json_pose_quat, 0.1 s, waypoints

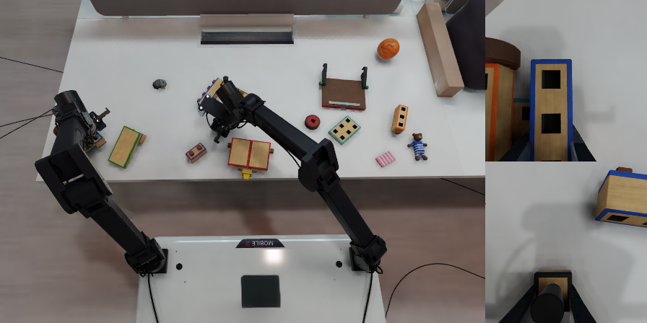R 441 129 17, 21 45 -87, 91 -42 0, 31. L 408 553 45, 35 37 -86, 71 -70 -2, 31. Camera -42 57 907, 36 -1 -93, -1 -100 1
{"right": {"position": [0.441, 0.129, 0.017], "rotation": [0.140, -0.815, -0.519, -0.218], "gripper": 0.031}, "left": {"position": [0.408, 0.553, 0.045], "rotation": [0.110, -0.890, -0.371, -0.240], "gripper": 0.031}}

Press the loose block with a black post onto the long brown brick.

{"right": {"position": [0.454, 0.106, 0.045], "rotation": [0.139, -0.814, -0.519, -0.219], "gripper": 0.000}, "left": {"position": [0.405, 0.548, 0.040], "rotation": [0.101, -0.896, -0.369, -0.227], "gripper": 0.000}}
